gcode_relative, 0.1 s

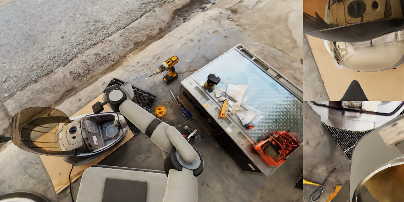R 476 60 282, -12 9 -99, 84 54 -5, 6. L 283 426 423, 32 -43 -84, -93 -33 -18, 0. Camera 254 -174 935, 38 11 -92, 8 -99 -9

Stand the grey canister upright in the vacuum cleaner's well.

T1 G91 G1 X-4.4 Y3.6 Z2.2 A0.0 B-0.1 C3.8 S0.0
